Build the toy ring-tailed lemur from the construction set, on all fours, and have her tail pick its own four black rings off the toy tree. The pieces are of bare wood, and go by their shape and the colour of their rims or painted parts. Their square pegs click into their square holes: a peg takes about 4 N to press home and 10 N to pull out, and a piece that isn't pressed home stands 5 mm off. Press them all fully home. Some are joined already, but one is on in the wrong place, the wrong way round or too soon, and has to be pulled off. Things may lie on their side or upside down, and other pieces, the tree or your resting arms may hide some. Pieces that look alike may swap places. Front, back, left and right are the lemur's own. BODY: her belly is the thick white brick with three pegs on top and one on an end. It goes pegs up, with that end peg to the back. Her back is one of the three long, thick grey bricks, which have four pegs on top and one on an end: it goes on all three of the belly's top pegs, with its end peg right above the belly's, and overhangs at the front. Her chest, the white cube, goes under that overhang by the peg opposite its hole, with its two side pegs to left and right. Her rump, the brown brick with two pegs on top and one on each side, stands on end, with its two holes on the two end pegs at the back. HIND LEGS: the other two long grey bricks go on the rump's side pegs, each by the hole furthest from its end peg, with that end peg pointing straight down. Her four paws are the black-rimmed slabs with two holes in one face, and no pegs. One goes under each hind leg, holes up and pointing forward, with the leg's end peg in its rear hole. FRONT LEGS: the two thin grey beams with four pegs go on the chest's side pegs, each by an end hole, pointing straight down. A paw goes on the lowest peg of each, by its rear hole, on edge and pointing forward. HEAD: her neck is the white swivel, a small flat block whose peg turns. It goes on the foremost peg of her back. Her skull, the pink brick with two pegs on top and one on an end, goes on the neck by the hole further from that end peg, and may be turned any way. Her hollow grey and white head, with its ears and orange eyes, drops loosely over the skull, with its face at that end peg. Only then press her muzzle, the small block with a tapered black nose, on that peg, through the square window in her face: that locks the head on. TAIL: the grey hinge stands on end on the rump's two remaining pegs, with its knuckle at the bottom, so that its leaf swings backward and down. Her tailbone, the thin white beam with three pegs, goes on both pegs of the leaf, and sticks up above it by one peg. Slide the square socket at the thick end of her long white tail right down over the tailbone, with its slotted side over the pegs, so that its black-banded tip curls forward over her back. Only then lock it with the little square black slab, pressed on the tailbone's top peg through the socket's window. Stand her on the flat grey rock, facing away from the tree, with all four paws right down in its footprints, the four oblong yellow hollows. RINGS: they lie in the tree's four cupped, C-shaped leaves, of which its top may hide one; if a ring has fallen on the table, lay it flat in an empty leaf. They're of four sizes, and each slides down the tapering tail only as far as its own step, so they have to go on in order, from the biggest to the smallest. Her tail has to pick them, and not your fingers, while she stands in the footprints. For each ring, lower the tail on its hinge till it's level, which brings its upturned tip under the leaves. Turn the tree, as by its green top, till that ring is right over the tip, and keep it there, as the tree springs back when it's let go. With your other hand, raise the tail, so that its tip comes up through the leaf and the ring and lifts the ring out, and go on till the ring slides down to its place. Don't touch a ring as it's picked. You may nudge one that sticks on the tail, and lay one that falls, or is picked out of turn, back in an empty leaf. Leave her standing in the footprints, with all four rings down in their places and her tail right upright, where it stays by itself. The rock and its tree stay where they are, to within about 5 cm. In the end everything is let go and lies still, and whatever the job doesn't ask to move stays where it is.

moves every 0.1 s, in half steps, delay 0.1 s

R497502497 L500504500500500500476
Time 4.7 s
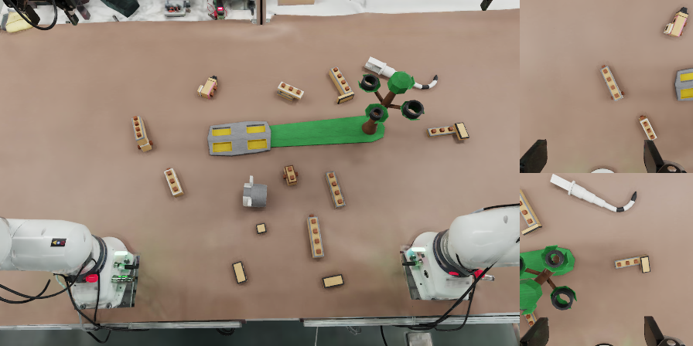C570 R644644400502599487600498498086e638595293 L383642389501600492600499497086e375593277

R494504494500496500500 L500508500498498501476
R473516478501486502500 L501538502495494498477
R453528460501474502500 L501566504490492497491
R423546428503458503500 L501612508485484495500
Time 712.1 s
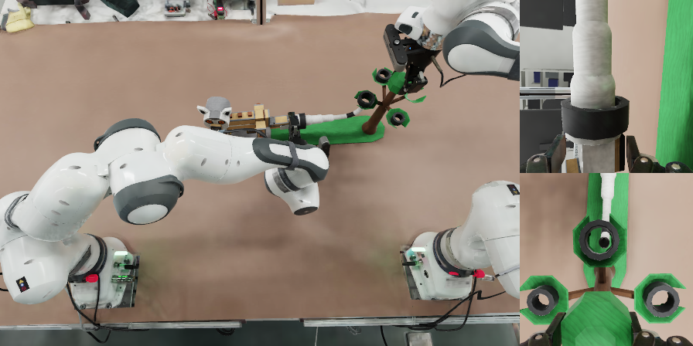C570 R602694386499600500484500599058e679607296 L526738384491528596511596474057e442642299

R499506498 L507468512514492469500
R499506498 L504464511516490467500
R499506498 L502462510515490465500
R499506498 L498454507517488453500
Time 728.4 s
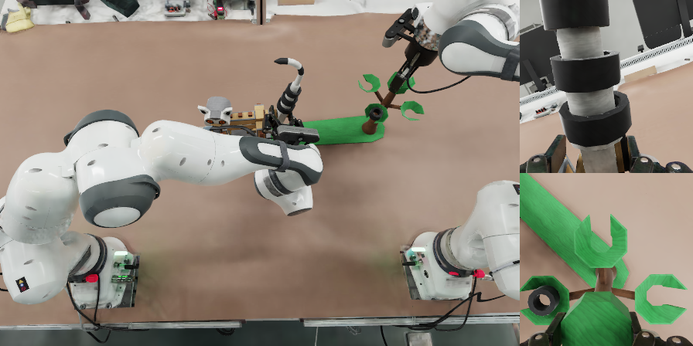C570 R602694386498600500564501576058e672602290 L516719382490518598593537503057e436629296

R500506500 L550536514492514565500
R500506500 L557538517492516565500
R500506500 L563538520492516565500
R500506500 L565538521492518565500
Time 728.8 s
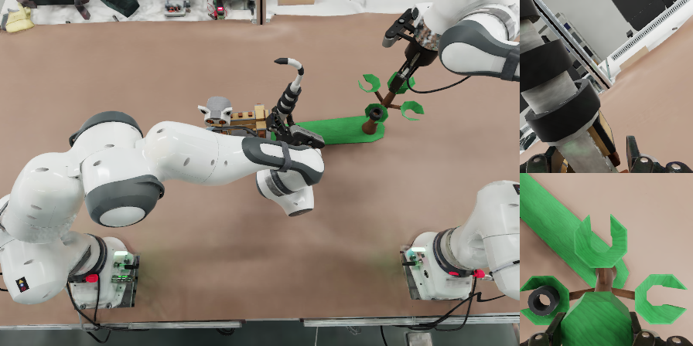C570 R602694386498600500564501576058e672602290 L518723382489520597577564495057e437631296

R500506500 L563542520492518565500
R500506500 L556544520492518565500
R500506500 L550546520494520564500
R500506500 L547544519494520564500
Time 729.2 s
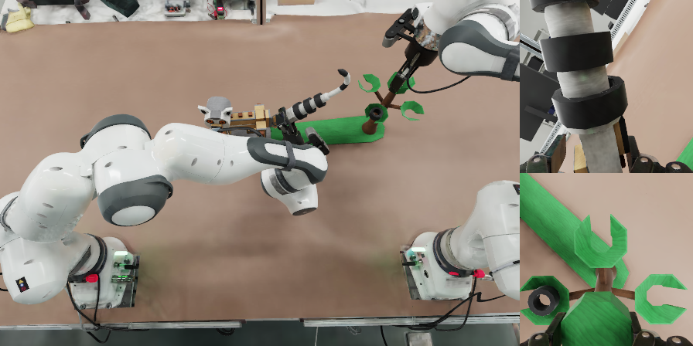C570 R602694386498600500564501576058e672602290 L522728383489523597551585486057e440635297

R500506500 L541542519495520563500
R500506500 L538540518495520563500
R500506500 L536536517496520559500
R500506500 L536532517496518555500
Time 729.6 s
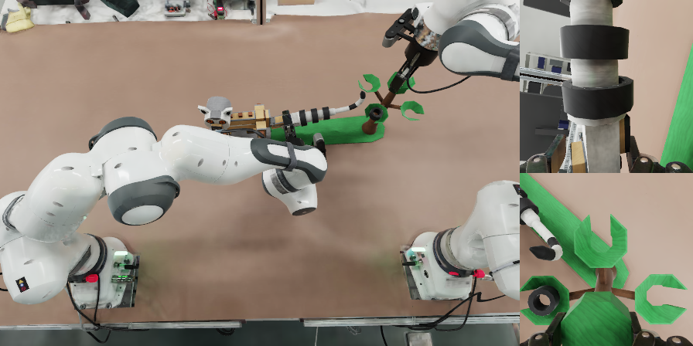C570 R602694386498600500564501576058e672602290 L523735383489525596521595477057e441639299

R500506500499508498490 L535524515499516543500
R500506500499518498490 L535516515502514533500
R500506500499538498490 L537508514503512520500
R502506499499554498490 L537504514503510514500
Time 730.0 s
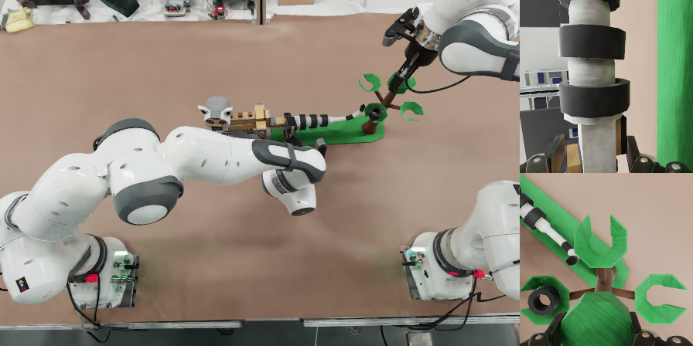C570 R602694386498600500569501572058e671601290 L522739384488526596500597474057e442641299

R502506499500570500490 L536504512503508508500
R502506499500580500490 L536504512504508505500
R502506499500580500490 L536504510504508505500
R502506499500578500490 L536504510504508505500
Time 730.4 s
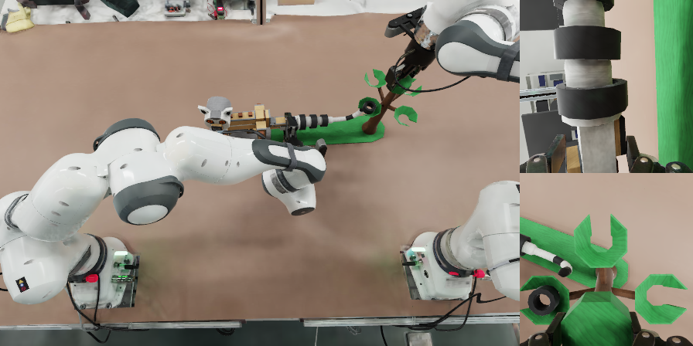C570 R602694386498600501590501543059e667599288 L522739384488526596497596474057e442641299

R502506499500562500490 L534504511504506505500
R502506499499546498490 L534504511504506505500
R502506499499526498490 L534504511504506505500
R502506499499514498490 L534504511504506505500
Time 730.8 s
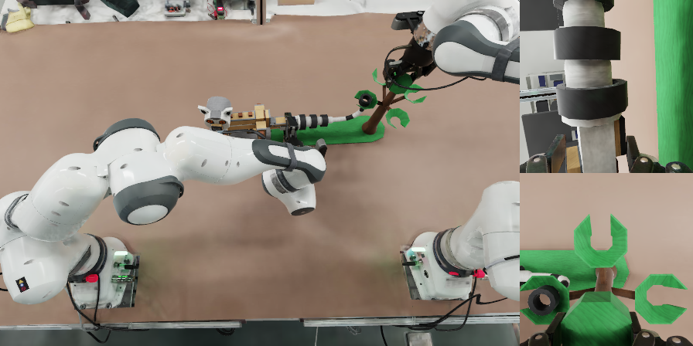C570 R602694386498600501599501513059e664597286 L522739384488526596497596474057e442642299

R502506499 L534504511504506505500
R502506499 L533504509503506503500
R502506499 L528502507
R502506499 L520500503
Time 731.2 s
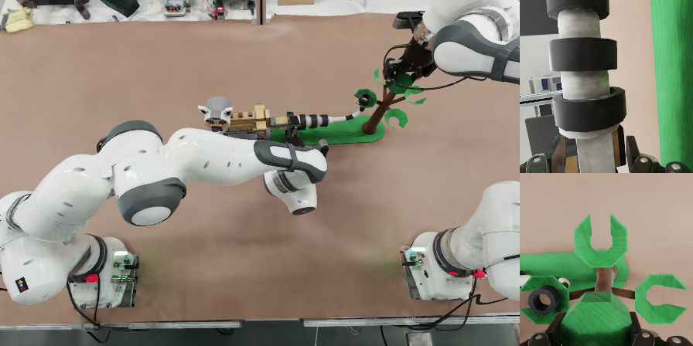C570 R602694386499600501600501509059e663597286 L525740385489524596494597475057e443643299

R502506499 L515500501
R502506499 L513498500
R502506499 L511498500
R502506499 L507494502
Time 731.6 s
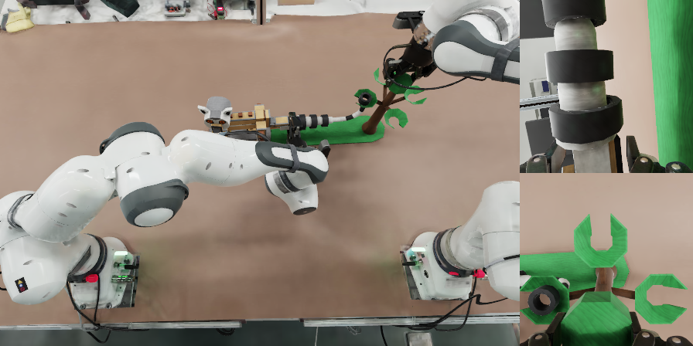C570 R602694386499600501600501508059e663597286 L526740385490525596494597475057e444645299

R502506499 L503492503
R502506499 L503490503
R502506499 L503488503
R502506499 L503488503
R502506499 L503486503502498495500
R502506499 L505482502503498490500
R502506499 L503480503505496483500
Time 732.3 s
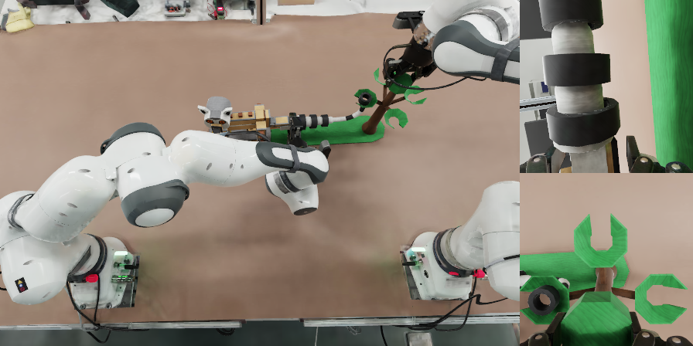C570 R602694386499600501600501508059e663597286 L527741385491525596494597475057e444645299

R502506499 L503478501504494477500
R502506499 L500476500505494473500
R502506499 L497474499507492472500
R502506499 L497470499506492470500
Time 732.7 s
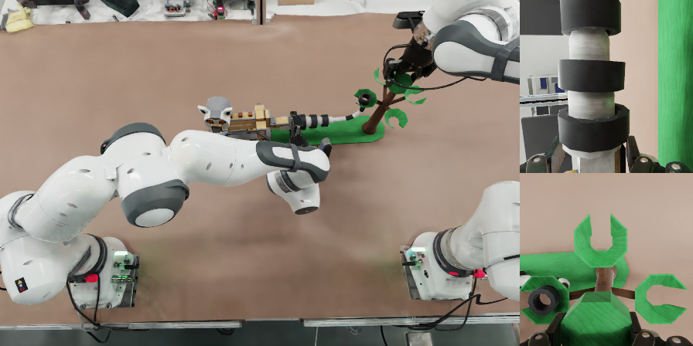C570 R602694386499600501600501508059e663597286 L528740385491525596503597475057e444645299

R502506499 L495464498507490468500
R502506499 L495462498507490466500
R502506499 L492458496509490465500
R502506499 L490452495508490463500
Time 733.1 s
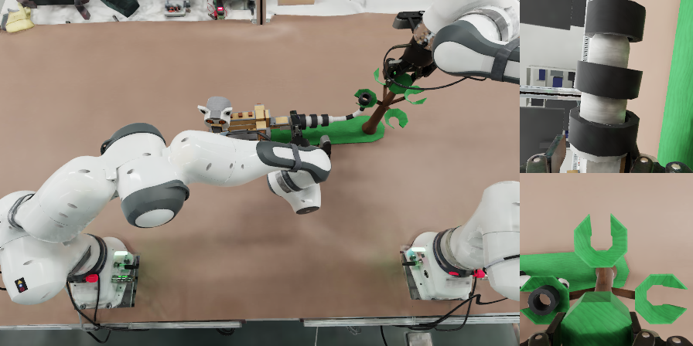C570 R602694386499600501600501508059e663597286 L529738386491524597517596477057e444645298

R502506499 L490446495509490461500
R502506499 L485436495511486449500
R502506499 L480430492512484440500
R502506499 L471428489512484434500
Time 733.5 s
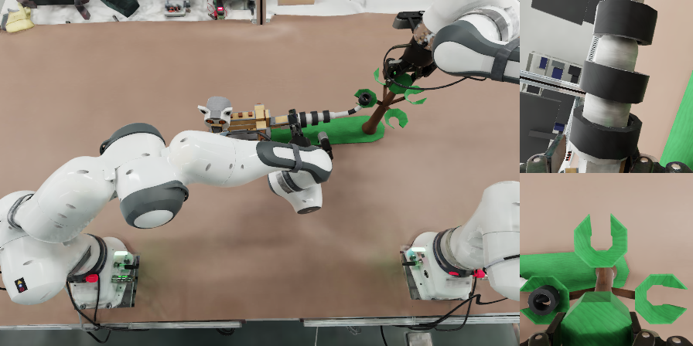C570 R602694386499600501600501508059e663597286 L529735386492523597537591482057e444644298

R502506499 L464430488512484434500
R502506499499490498490 L455432487511484432500
R502506499499482498490 L448434485511484432500
R502506499500460500490 L441438485511482432500
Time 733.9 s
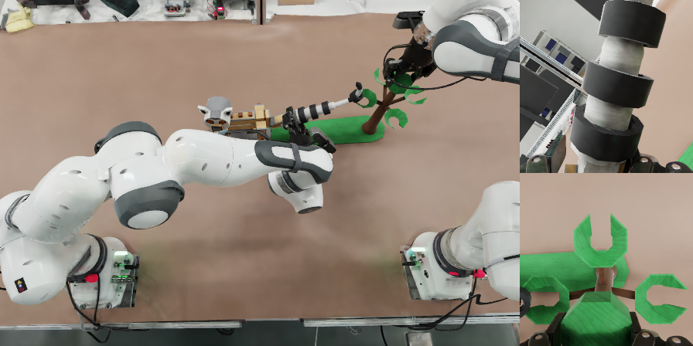C570 R602694386499600501600501509059e663597286 L528730385492521598566574489057e443641297

R502506499500440500490 L437440485512482434500
R500506500500420500490 L432442484510482435500
R500506500500408500490 L430446483510482433500
R500506500500408500490 L425450482510484433500
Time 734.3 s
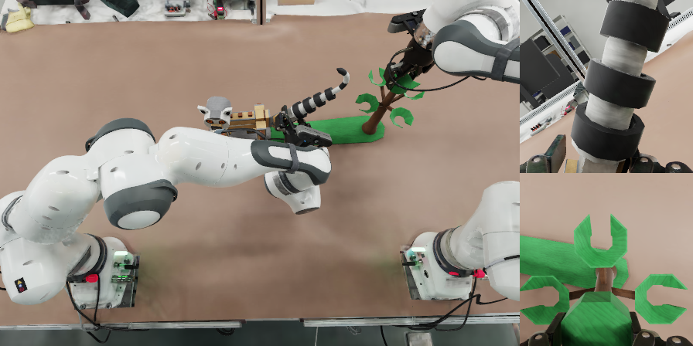C570 R602694386498600501593501536059e664598286 L526724385493517598587548498057e441636296

R500506500500412500490 L421454482507484431500
R500506500500428500490 L421460482506484436500
R500506500500442500490 L419464483504484441500
R500506500500462500490 L426472484503486454500
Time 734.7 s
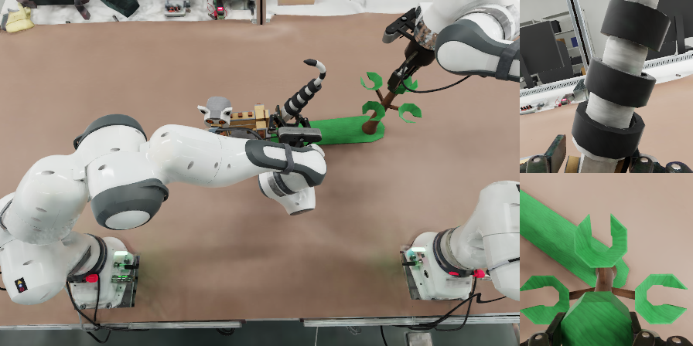C570 R602694386498600500573501569059e667599288 L521719384494514599598517504057e438632295

R500506500500476500490 L431478485500488464500
R500506500500484500490 L439484486498488477500
R500506500500488500490 L447486488497490486500
R500506500500488500490 L451488488497490491500
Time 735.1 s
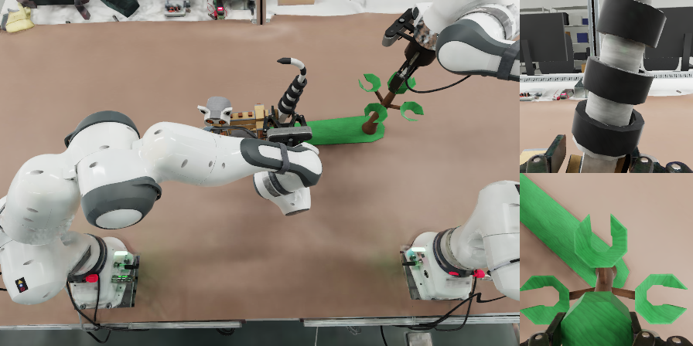C570 R602694386498600500567501574059e668600289 L518717383494514599600501506057e436629295

R500506500500488500490 L454490489497492492500
R500506500500488500490 L454490489498492494500
R500506500500490500490 L454490489496492495500
R500506500500490500490 L454490489496492495500
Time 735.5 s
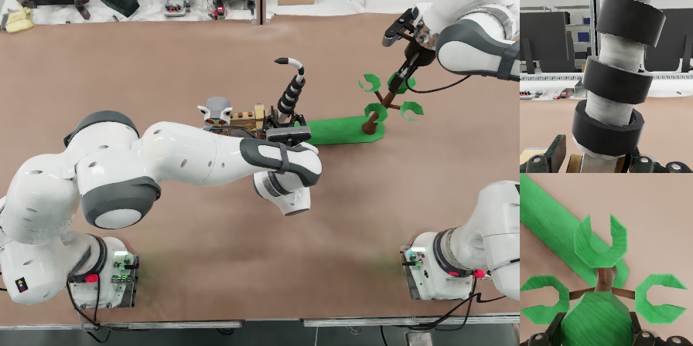C570 R602694386498600500566501575059e668600289 L518717383494514599600500506057e436628295

R500506500500490500490 L454490489496492495500
R500506500500490500490 L454488489496492495500
R500506500500490500490 L454488489496492495500
R500506500500490500490 L454490489496492495500
R500506500500490500490 L454490489496492495500
R500506500500490500490 L455490489496492495500
R500506500500490500490 L455490489496492495500
R500506500500490500490 L455490489496492495500
R500506500500490500490 L455490489496492495500
R500506500500490500490 L455490489496492495500
R500506500500490500490 L458490490497494497500
R500506500500490500490 L468494493
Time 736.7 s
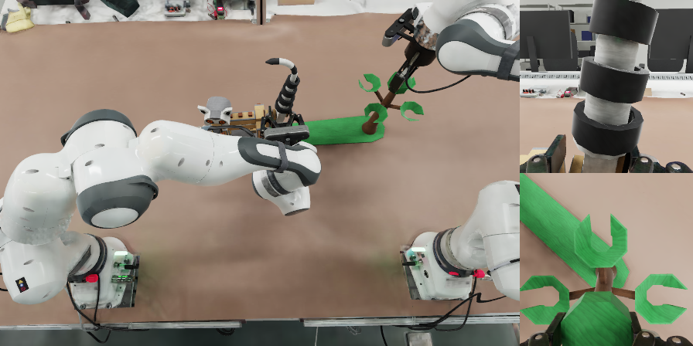C570 R602694386498600500566501575059e668600289 L515716383492515599600498509057e435627295

R500506500500490500490 L481500494
R500506500500490500490 L490504495
R500506500500490500490 L496508495
R500506500500490500490 L495506498
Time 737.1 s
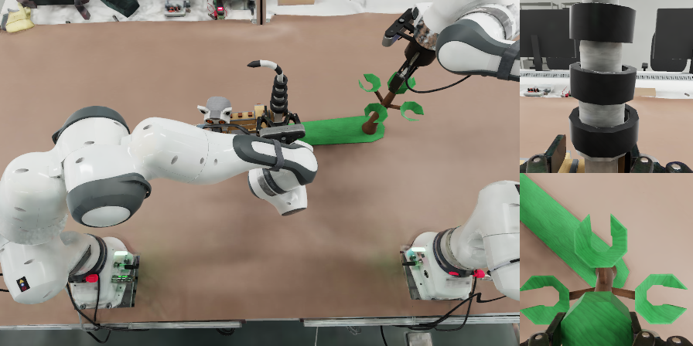C570 R602694386498600500566501575059e668600289 L513715382491515598599497510057e433625295

R500506500500490500490 L495506498
R500506500500490500490 L495506498
R500506500500490500528 L501508497499500509500
R500506500500490500528 L506510500498502518500
R500506500500490500528 L508512499497502522500
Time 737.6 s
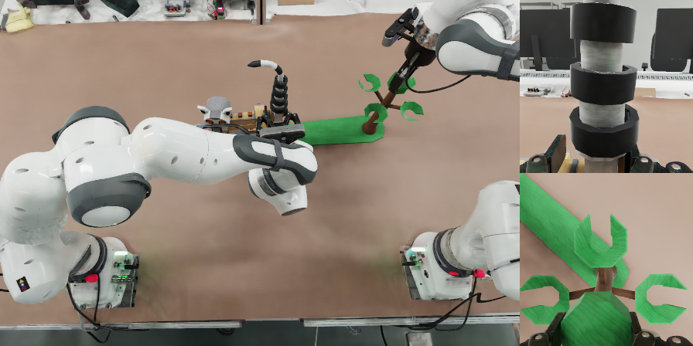C570 R602694386498600500566501575062e668600289 L513715382491516598600498510057e433625295

R500504500502490499520 L508510499499502520500
R496496501503490501507 L509510501498502513500
R495490498501494504500 L509510501500502511500
R496488499501496504500 L509510501499502509500
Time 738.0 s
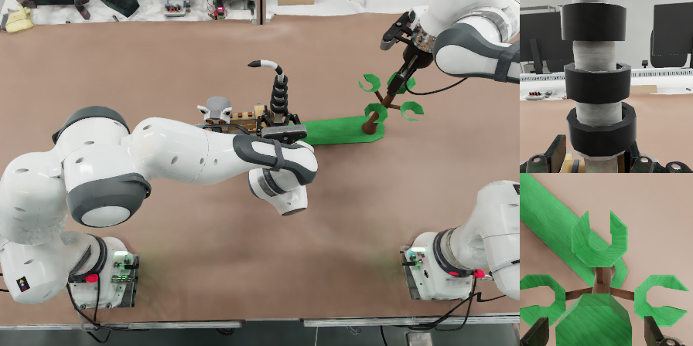C570 R602697386500600500564500577086e669600290 L513715382491516598600503509057e433625295

R497488499 L509510501499502509500
R497488499 L509510501499502509500
R497488499 L509510501499502509500
R497488499 L509510501500502506500
R497488499 L509510501500502506500
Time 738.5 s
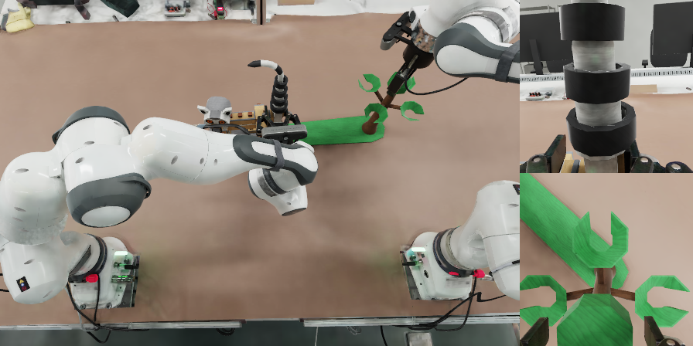C570 R602696386499600500564501577086e670601290 L513715382491516598600504509057e433625295

R497490499 L509510501500502506500
R499492498 L509510501500502506500
R499494498 L509510501500502506500
L509510501500502506500
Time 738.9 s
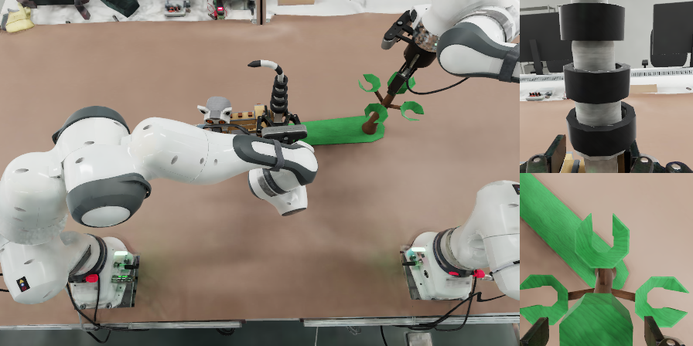C570 R602695386498600500563501578086e671602290 L513715382491516598600504509057e433625295

L509510501
R500488500 L509508490
R500478500 L510508481
R501458502 L512502464
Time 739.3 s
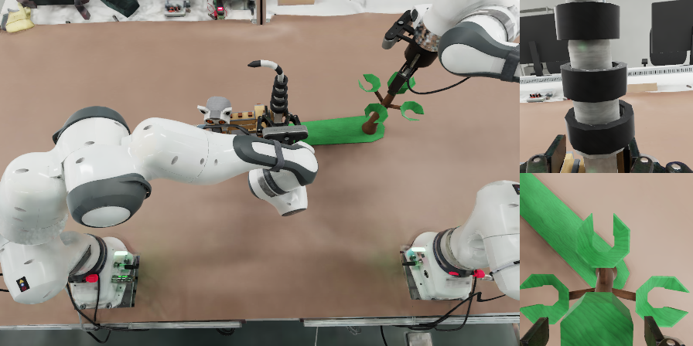C570 R602695386498600500563502578086e672602290 L513716381491516598599507508057e433625295

R501440504 L511494447
R504422505 L509484426
R504412505 L510476411
R504408505 L507472404
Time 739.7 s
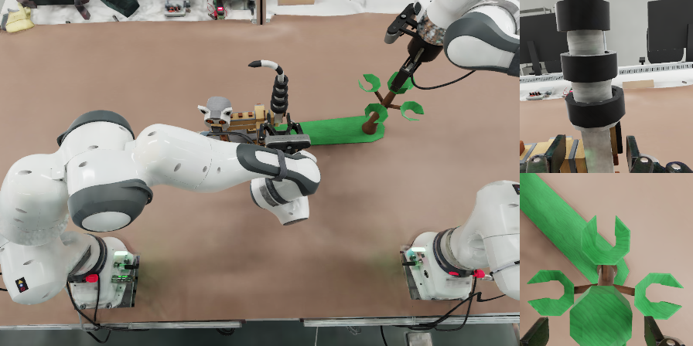C570 R601688385498600500562501578086e674602290 L515717374491516598599508507057e435625293

R503414503 L505468409
R503432501 L500470430
R499444498 L495468444
R499452496 L492470456
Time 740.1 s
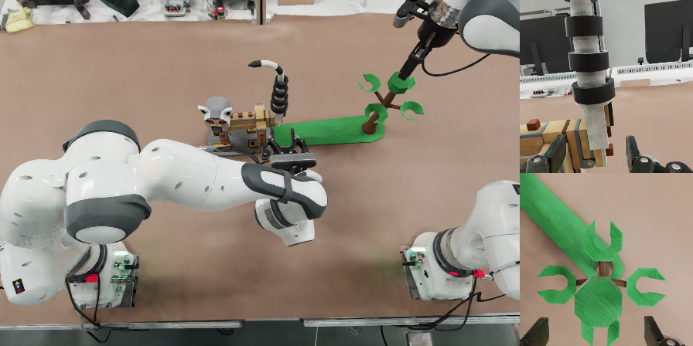C570 R602677386498600501562500578086e675603289 L517716361492516598599509507057e436625288

R496458495 L490470461
R494460494 L491470463
R492468495 L492470471
R491472493 L490470474
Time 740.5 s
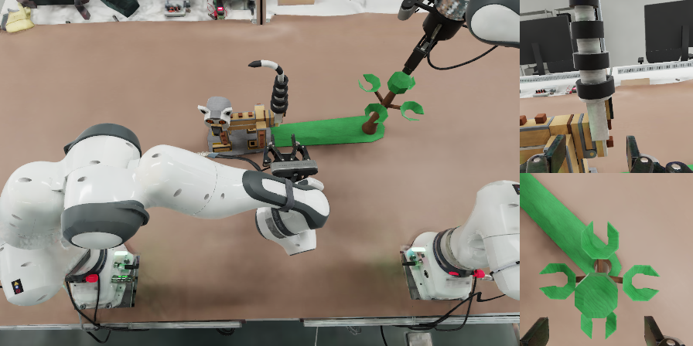C570 R603672387499600502562499578086e675603289 L518715356491516598599509507057e436625286

R491476493 L489472476
R491476493 L489472476
R491476493 L491472476
R490476491 L492470473
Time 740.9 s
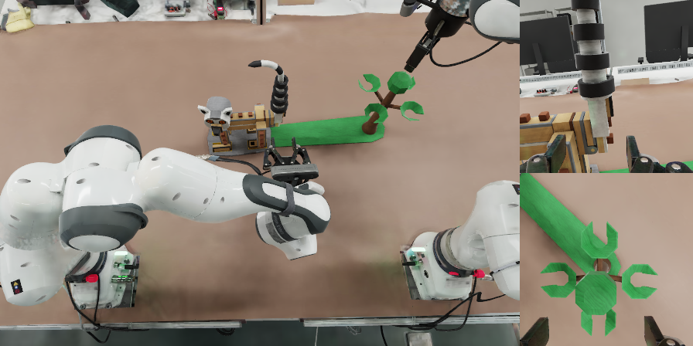C570 R603670387499600502563499578086e675603289 L518715353491516598599509507057e437624285

R488478491 L492472479
R488482491 L490472484
R488486491 L490474491
R488488491 L489476493
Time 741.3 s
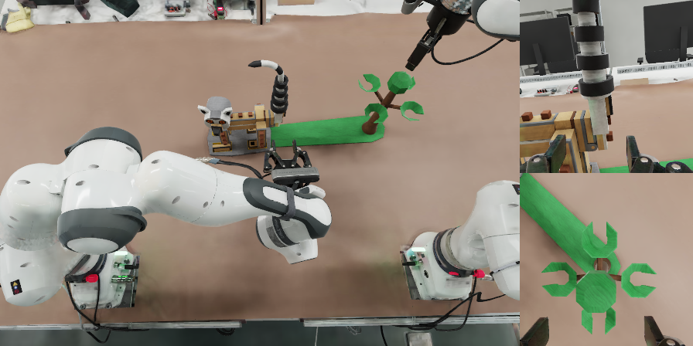C570 R604669387499600502563499578086e675603289 L518714351491516598599509507057e437624285

R488488491 L489476493
R488488491 L489476493
R488488491 L489476493
R492490495 L492478495
R497494499 L494482494
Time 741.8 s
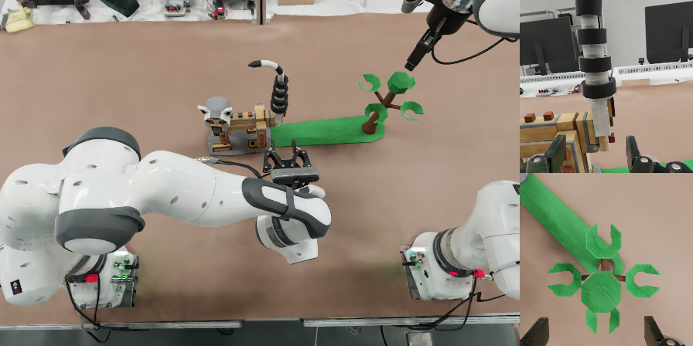C570 R602668386497600501563501578086e675603289 L517713351491516598599508508057e436623284

L497490497
R504502505
R503504508
R502504506 L500504500
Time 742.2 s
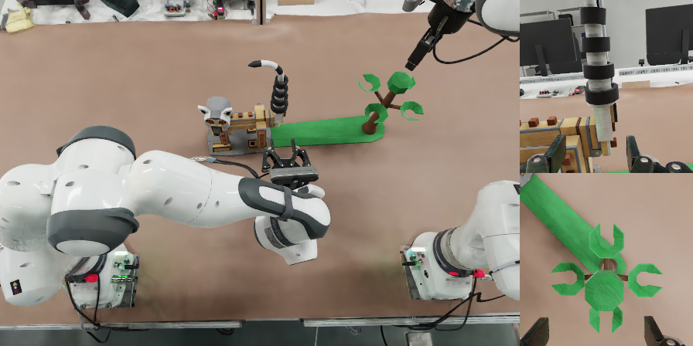C570 R602667385497600500563502578086e674602288 L517711350491515598599508508057e435622284

R500502506 L500504500
R499502504
R499500504
hold
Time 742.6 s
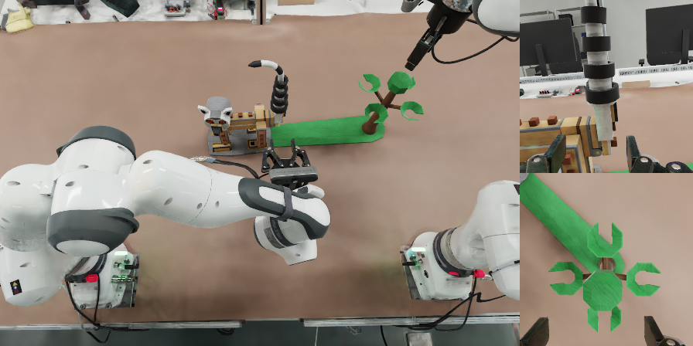C570 R602667386498600500563501578086e673602288 L517711350491515598599508508057e435622284

hold
hold
hold
hold
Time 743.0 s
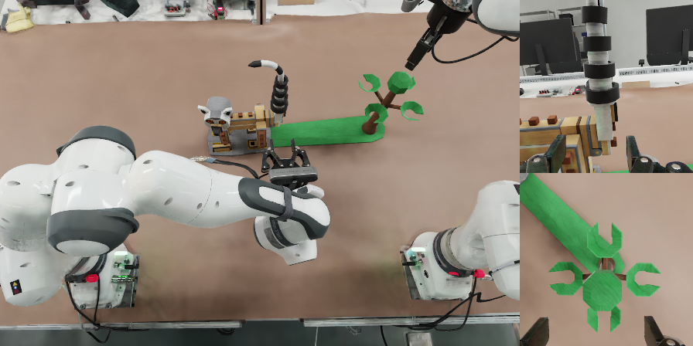C570 R602667386498600500563501578086e673602288 L517711350491515598599507508057e435622284

hold
hold
hold
hold
